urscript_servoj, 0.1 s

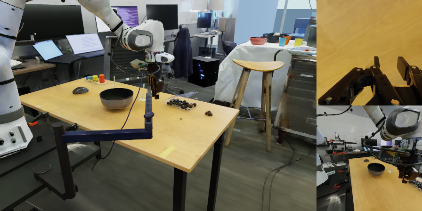R joints -26 24 -4 -112 0 136 1, 531 -320 111, -2 -3 -100, 52 85 -3, 32. Camera -316 -940 501, 75 53 -39, 58 -81 0
servoj([-0.4621, 0.4106, -0.0762, -1.9469, -0.0008, 2.3714, 0.0132])
rq_move(156)

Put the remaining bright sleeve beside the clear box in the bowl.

servoj([-0.5266, 0.5498, -0.0580, -1.7631, 0.0486, 2.3243, -0.0806])
rq_move(157)
